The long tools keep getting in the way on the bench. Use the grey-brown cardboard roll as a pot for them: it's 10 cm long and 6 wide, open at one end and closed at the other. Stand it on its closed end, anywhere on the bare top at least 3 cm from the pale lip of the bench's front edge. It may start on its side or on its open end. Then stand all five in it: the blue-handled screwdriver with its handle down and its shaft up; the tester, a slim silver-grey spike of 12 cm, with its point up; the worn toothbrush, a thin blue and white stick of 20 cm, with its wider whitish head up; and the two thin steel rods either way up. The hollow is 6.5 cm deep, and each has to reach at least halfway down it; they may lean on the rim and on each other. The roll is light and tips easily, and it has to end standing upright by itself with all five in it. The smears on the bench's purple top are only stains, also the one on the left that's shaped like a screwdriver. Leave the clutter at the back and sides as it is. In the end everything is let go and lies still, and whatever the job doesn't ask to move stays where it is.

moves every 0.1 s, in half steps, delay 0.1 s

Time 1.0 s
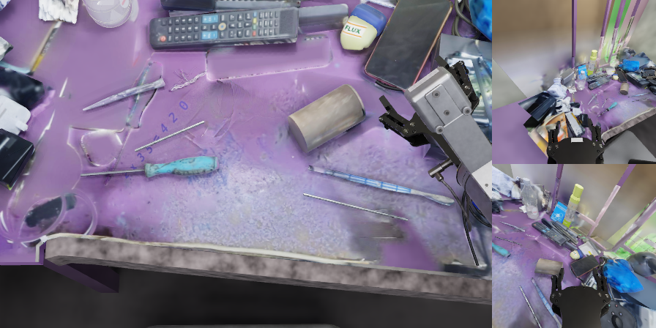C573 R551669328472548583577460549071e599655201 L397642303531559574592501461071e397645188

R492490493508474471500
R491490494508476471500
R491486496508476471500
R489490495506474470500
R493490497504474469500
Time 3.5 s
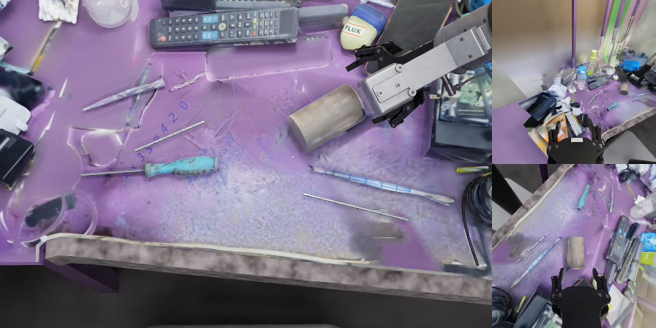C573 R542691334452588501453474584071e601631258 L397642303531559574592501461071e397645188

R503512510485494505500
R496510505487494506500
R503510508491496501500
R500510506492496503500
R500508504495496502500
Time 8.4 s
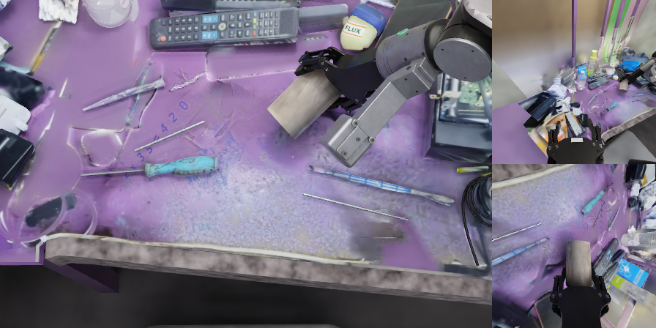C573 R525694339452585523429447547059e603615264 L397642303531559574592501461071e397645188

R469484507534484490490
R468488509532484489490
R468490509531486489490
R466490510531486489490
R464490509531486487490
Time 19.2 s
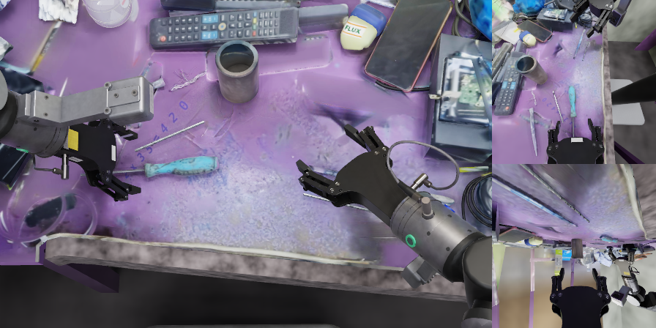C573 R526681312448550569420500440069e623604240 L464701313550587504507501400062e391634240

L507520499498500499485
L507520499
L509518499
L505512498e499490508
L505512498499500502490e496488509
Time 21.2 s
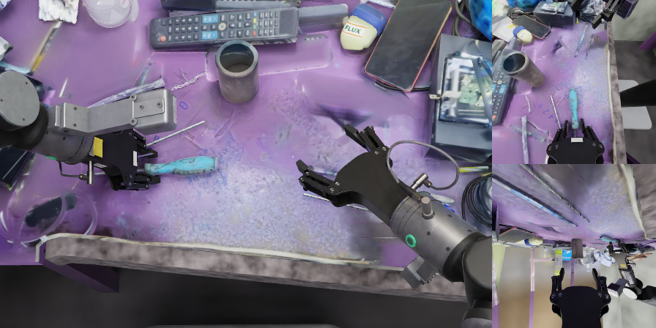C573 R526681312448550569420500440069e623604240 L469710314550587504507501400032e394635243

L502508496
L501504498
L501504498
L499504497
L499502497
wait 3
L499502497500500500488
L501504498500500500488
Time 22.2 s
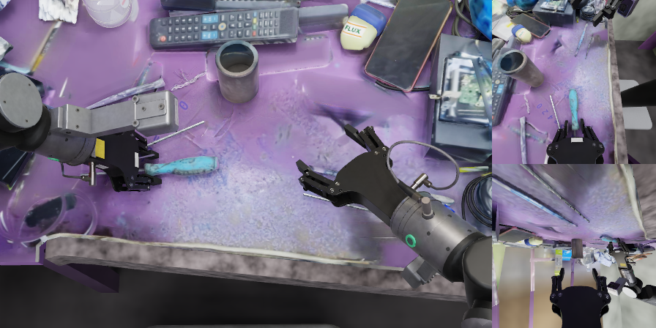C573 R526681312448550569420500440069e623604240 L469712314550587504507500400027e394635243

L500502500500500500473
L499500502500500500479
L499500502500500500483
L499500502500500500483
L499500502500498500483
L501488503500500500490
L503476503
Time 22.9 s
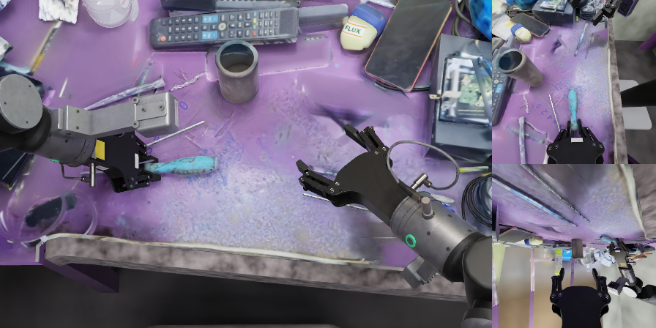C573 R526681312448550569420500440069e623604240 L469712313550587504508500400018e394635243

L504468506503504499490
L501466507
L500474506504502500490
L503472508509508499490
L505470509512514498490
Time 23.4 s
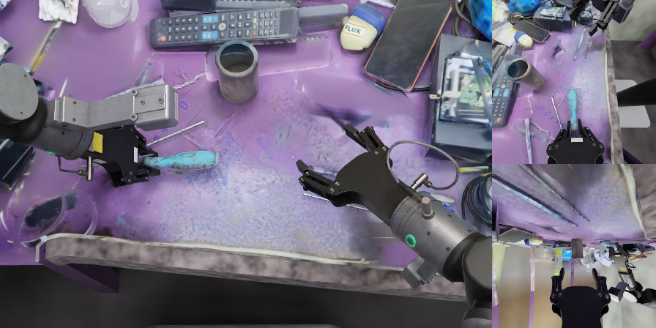C573 R526681312448550569420500440069e623604240 L470706314550586504505502400018e393633244

L506466511514518497490
L503474508512514498490
L505474509514516497490
L507472509519522497490e491478505
L505476509516518498490e491478507
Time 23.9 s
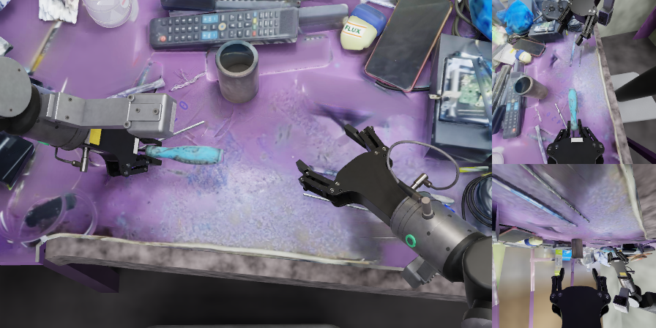C573 R526681312448550569420500440069e623604240 L472699316553584507487516402018e392631244

L504476512515518500490
L507472514518520499490
L506476511516516498490
L506476511516518498490
L509472515518520499490
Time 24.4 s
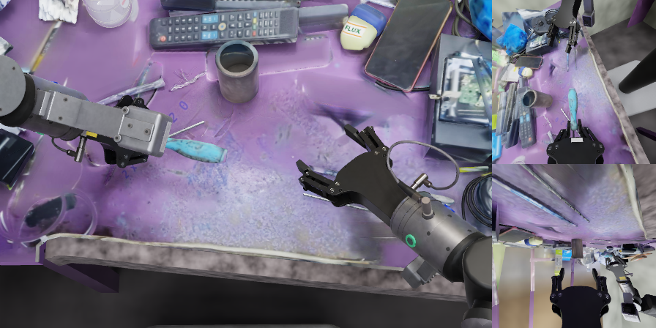C573 R526681312448550569420500440069e623604240 L473694318556582509471529409018e391628246

L507476516516518498490
L510476513518518499490
L511474515520518499490
L512474513516518498490
L512476513516518498490
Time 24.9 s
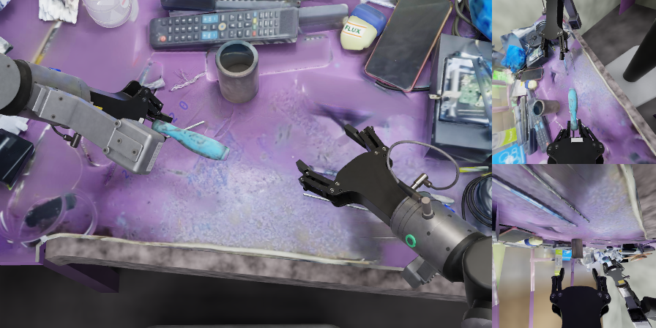C573 R526681312448550569420500440069e623604240 L475689321558581512458542419018e391626247

L512476518520518499490
L513476516518516499490
L513476516518518499490e502488512
L514474519520520499490e503488514
L512476518518516499490
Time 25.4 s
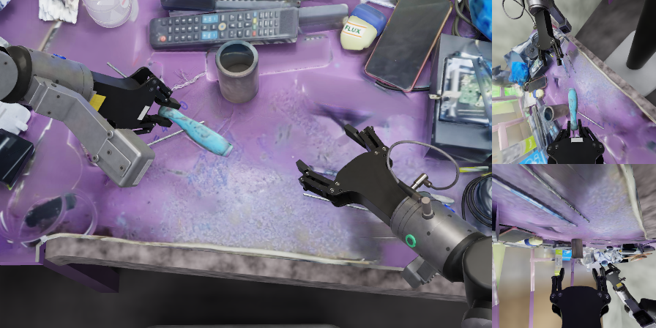C573 R526681312448550569420500440069e623604240 L478684325560578514446554435018e392625249

L513476516518516499490
L513476516520518499490
L515476517518516499490
L515476517518516499490
L514474519522520500490
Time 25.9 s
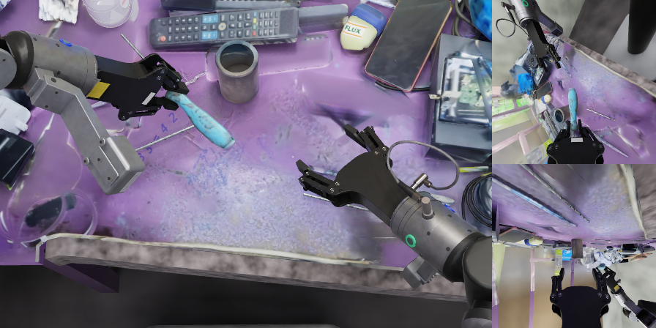C573 R526681312448550569420500440069e623604240 L480679328563576517437563454018e393624251

L514476519520516499490
L514476519518516499490
L517476518520518499490
L514476519519514501490
L515476517519516501490
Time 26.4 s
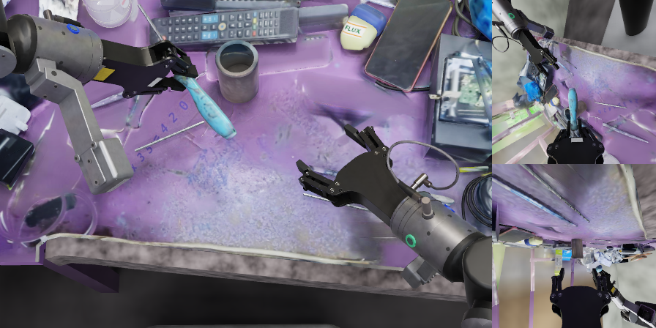C573 R526681312448550569420500440069e623604240 L483675332565573520431568477018e395624254

L517476518522520500490
L515478517518516499490
L515478517518514499490
L516476519523518501490
L514480514517514500490
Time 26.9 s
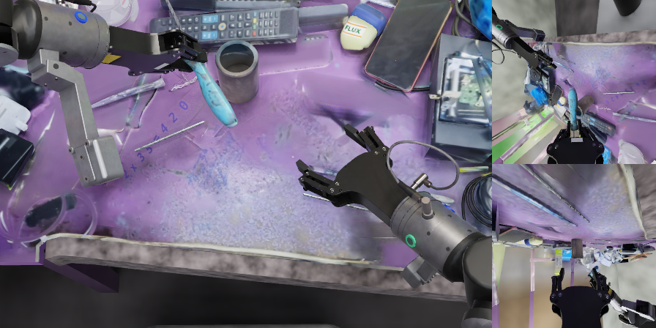C573 R526681312448550569420500440069e623604240 L486671336567571523428569500018e397624257

L514480514520514499490
L517478518525520502490
L515484510515514500490
L514482512517514500490
L514480519525518502490e504484512
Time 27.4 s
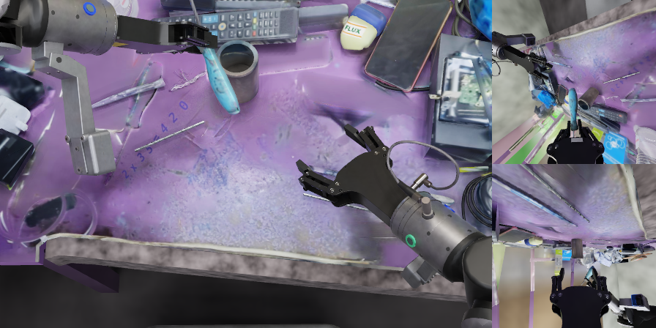C573 R526681312448550569420500440069e623604240 L489667340569568525428564525018e400624259

L514482512516512498490e500480511
L509486510516512502490
L508486516526518504490
L516482515527518502490
L514486512521516502490
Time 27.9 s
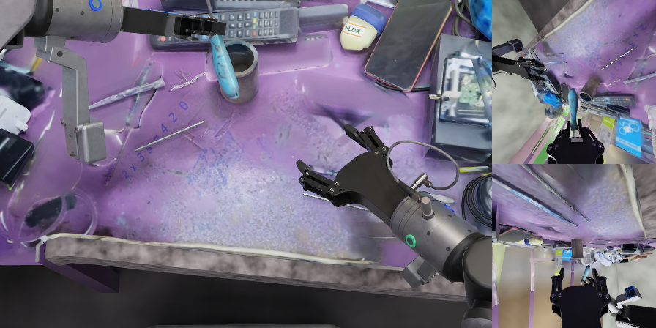C573 R526681312448550569420500440069e623604240 L492664344572563529432555548018e400621261

L513488510518514503490e500478511
L511488511519512501490e498476510
L507490509520512504490
L504492510518510503490
L506490507513508501490
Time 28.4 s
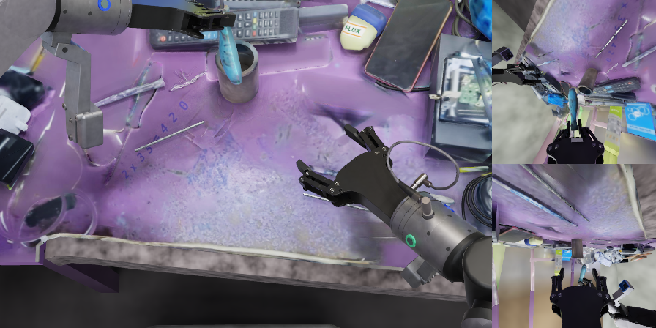C573 R526681312448550569420500440069e623604240 L495662347574560531437543565018e401618263

L507492505512508503490
L509492506514510502490
L509492506514510502490
L506494507516510502490
L505494504511506500490
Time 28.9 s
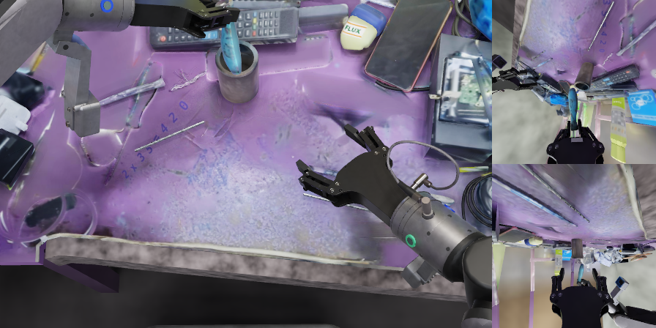C573 R526681312448550569420500440069e623604240 L496661348575558532442534574018e401617264

L506496502508506501490
L507494505514508503490
L509494506516510502490
L509494504516512502490
L509496504513508501490
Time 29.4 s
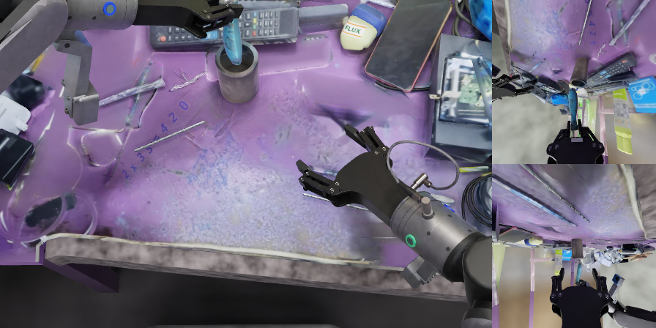C573 R526681312448550569420500440069e623604240 L497661349576556533447522582018e401616264

L509496506510506502490
L509500504510506502490
L507498503506504500490
hold
hold
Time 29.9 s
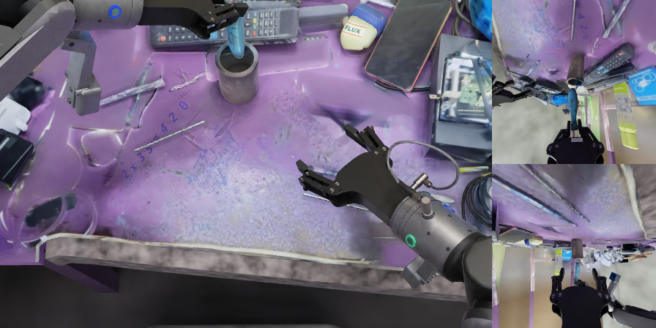C573 R526681312448550569420500440069e623604240 L498661350576555534450516585018e402616265

L502496501
L502496501
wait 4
L501510503497500501490
L505522504497500503490
L505526504497500503490
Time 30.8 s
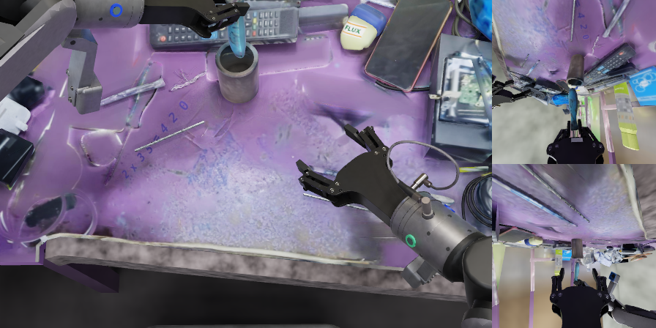C573 R526681312448550569420500440069e623604240 L499662351576555534450516585018e403616265

L502528501
L501532498
L500536496
L500534496
L500526496
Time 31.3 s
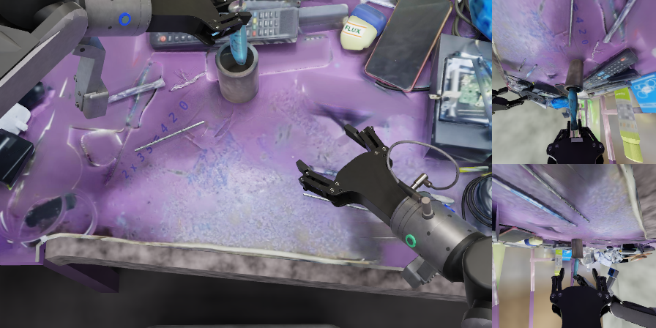C573 R526681312448550569420500440069e623604240 L499668351576556533450516585018e405618266

L500524496
L502524496
L500528496
L500526496
L499524497
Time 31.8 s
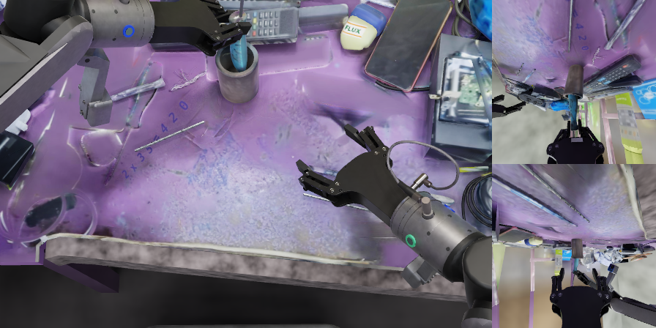C573 R526681312448550569420500440069e623604240 L500674351576556533450517585018e405620266

L502522496
L502518496
L500516496
L499516497
L499516497
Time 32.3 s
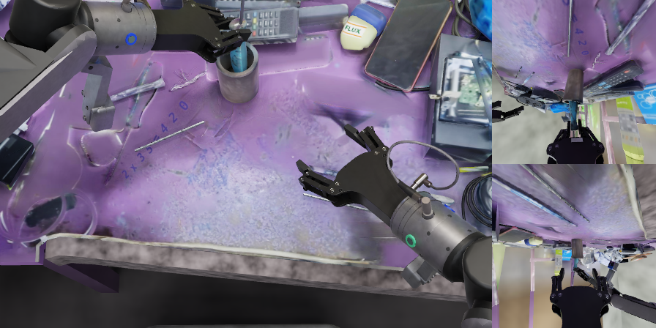C573 R526681312448550569420500440069e623604240 L500677351576556533450517585018e406621266

L499516497
L501514498
L501514498
L502512496
L500514496
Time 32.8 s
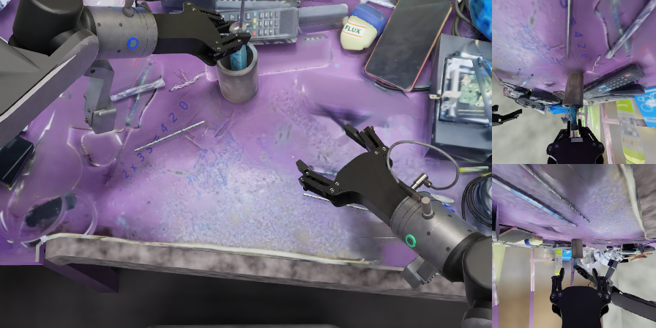C573 R526681312448550569420500440069e623604240 L500680351576556533450517585018e407622266

L499514497
L499512497
L499512497
L501512498
L499514497
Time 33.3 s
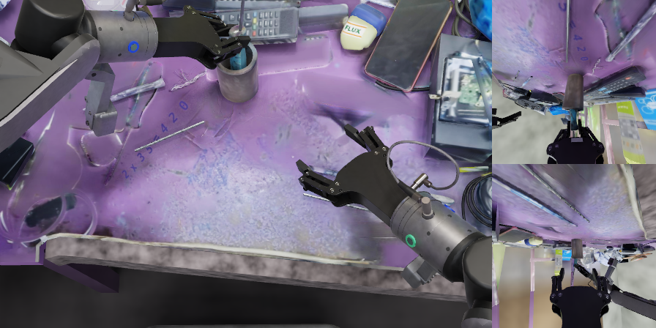C573 R526681312448550569420500440069e623604240 L500682351576556533450517585018e407623266

L499512497
L499510497
L502508496
L502506496
L501504498
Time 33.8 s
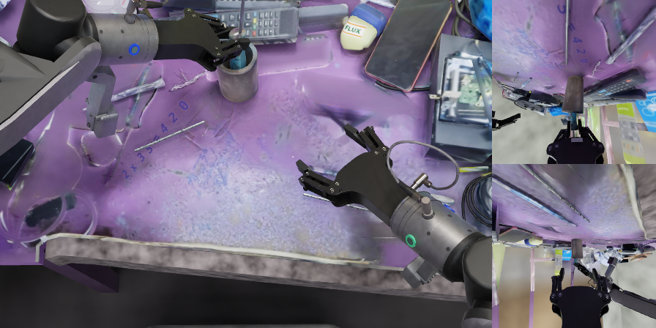C573 R526681312448550569420500440069e623604240 L500683351576556533450517585018e408623266

L501504498
L499504497
L499504497
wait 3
L498500499499500502516
L498500499499500502516
L497500501500500500513
hold
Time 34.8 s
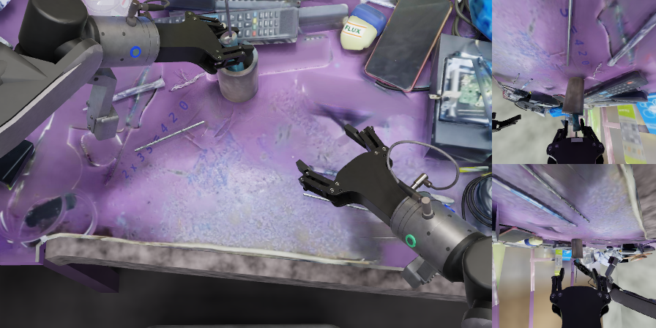C573 R526681312448550569420500440069e623604240 L500684350576557533450517585032e407623266

hold
hold
L489498495
L479498489
L476498484
L477500482
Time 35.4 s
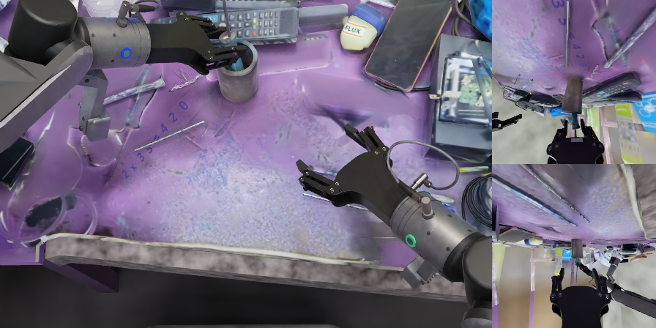C573 R526681312448550569420500440069e623604240 L496683349575557533450517585032e405623264

L486502486
L486502486498500506500
L483502482496502509500
L477498482497502512500
L477498482499502513500
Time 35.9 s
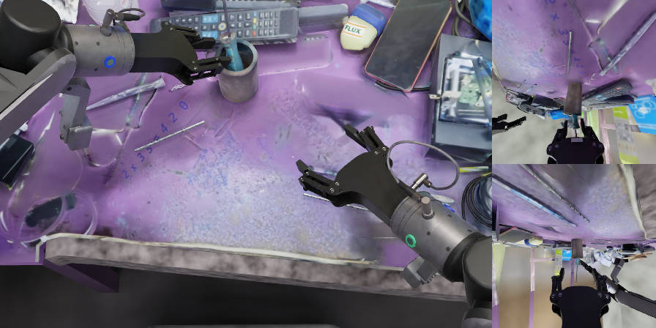C573 R526681312448550569420500440069e623604240 L490684345572562532449516585032e401621262

L479496483499502513500
L487498490500502506500
L489500491499502508500
L483504482497502512500
L482502482497504512500
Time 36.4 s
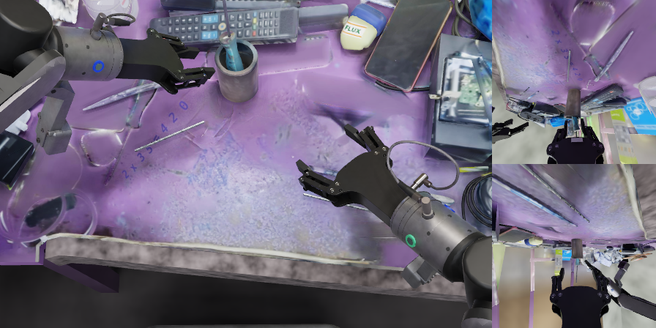C573 R526681312448550569420500440069e623604240 L486684341566569529449512585032e398618261

L479504483497504514500
L481502484497502512500
L483502484497502512500
L481508484497504514500
L482508482497504512500
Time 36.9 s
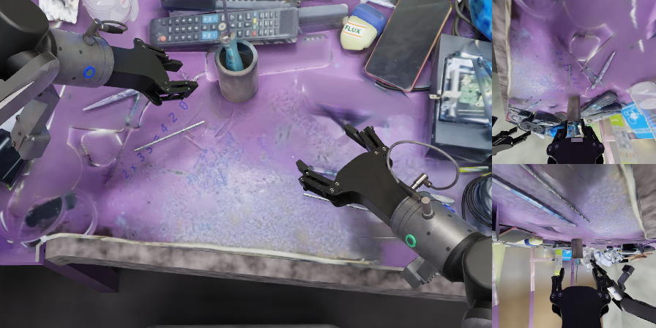C573 R526681312448550569420500440069e623604240 L480686337557578526450509586032e396615260

L482506480497504512500
L482508482497504514500
L483508482497504512500
L483510482497504512500
L482512480495504513500
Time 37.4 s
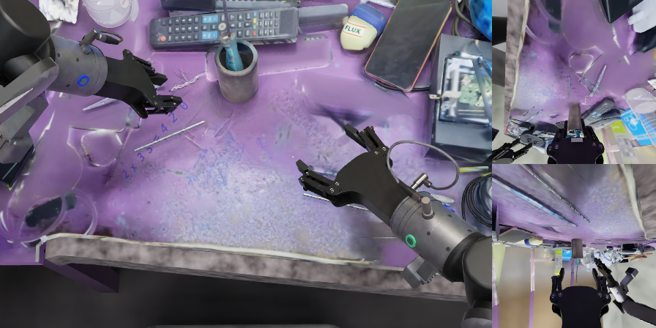C573 R526681312448550569420500440069e623604240 L474689333549585522452505587032e396612260

L482510480495504513500
L487508484497502512500
L487510484497504512500
L487514484497504514500
L489514485495504513500
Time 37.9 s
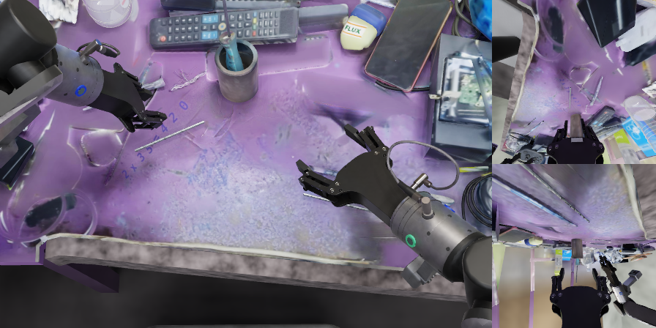C573 R526681312448550569420500440069e623604240 L469692329538591517453503588032e396610261

L495510485495504511500
L492510488495504511500
L497506492500504506500e505484509
L499506493498502506495e508482512
L496508494498504510495
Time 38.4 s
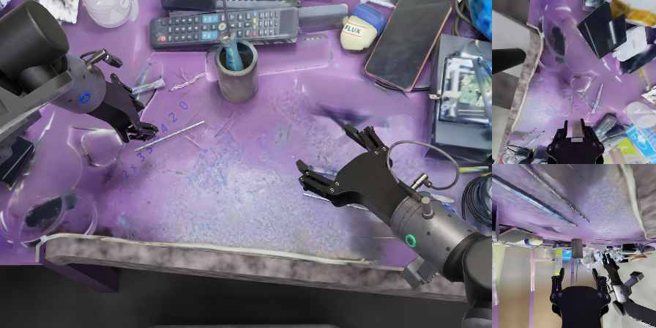C573 R526681312448550569420500440069e623604240 L467695326531594514455502589032e397608262

L498510495498504510500
L499510493497502507500
L498510495497502507500
L498508495497504507500
L500506496498504506500
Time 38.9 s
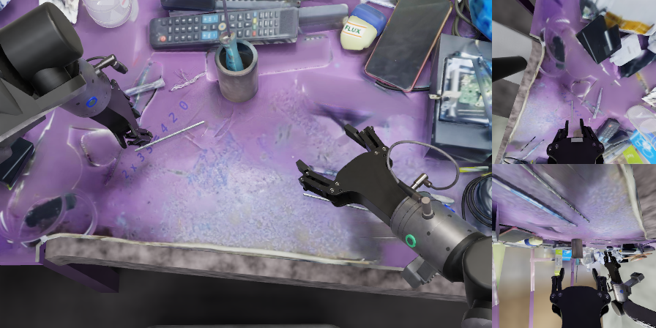C573 R526681312448550569420500440069e623604240 L465697324524597511457501590028e399606265

L500506496498502506500e512482513
L500506496e511482511
L499504502500502504500
L500506500
L503508499498502504500
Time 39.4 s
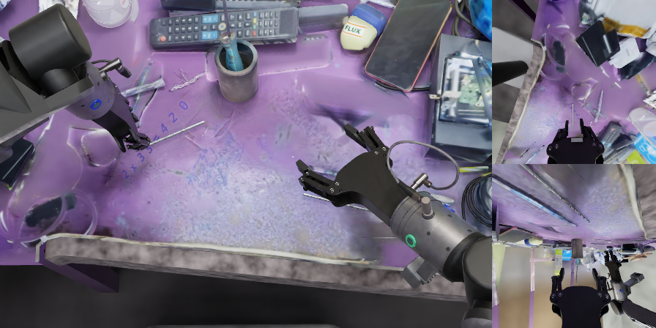C573 R526681312448550569420500440069e623604240 L465699323520597509458500591028e401604267

L500510500
L503508499498502504500
L501508498498502504500e514488512
L504510495498502504500e514486512
L499508502500502506500
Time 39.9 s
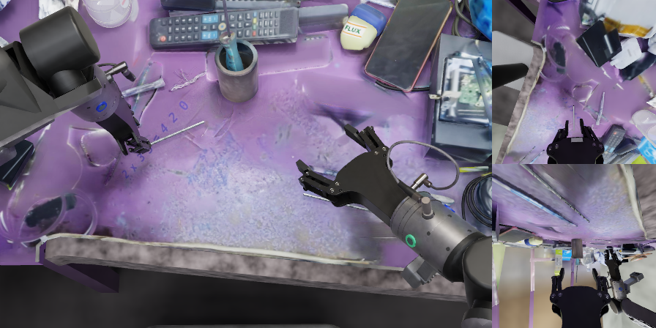C573 R526681312448550569420500440069e623604240 L464701323517598508458500591028e403603268

L502504501
hold
hold
hold
hold
hold
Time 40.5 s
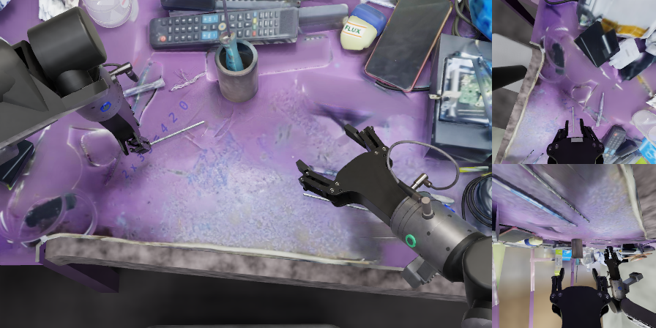C573 R526681312448550569420500440069e623604240 L464702323516599507459500591028e405602269

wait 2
L499510497
L497518497
L496524494
L496524494
L496522494
L496516494
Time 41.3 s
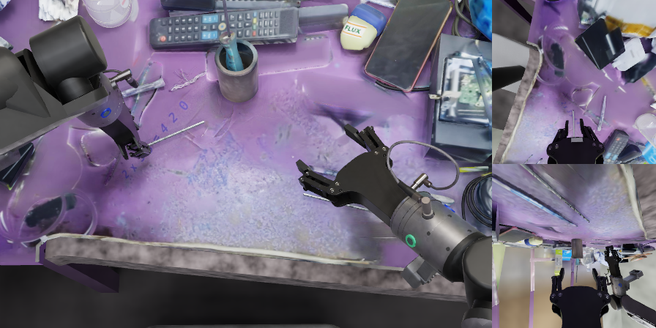C573 R526681312448550569420500440069e623604240 L464705323515599507459500591028e405604270

L499514497500500500489e505494504
L500516500500500500489e507494505
L501512503500500500493
L502510501
L503512499
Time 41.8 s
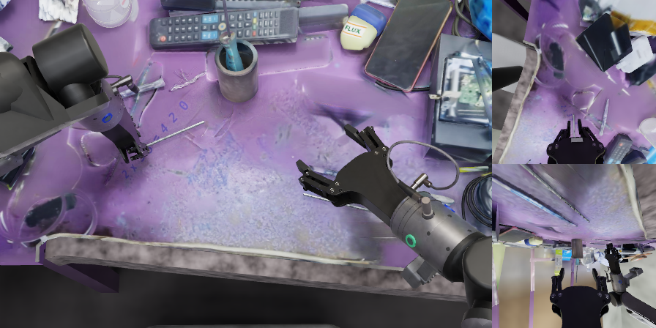C573 R526681312448550569420500440069e623604240 L463709322516599507459500591018e406604270

L503512499
L503512499
L503512499
L503512499
L501512498
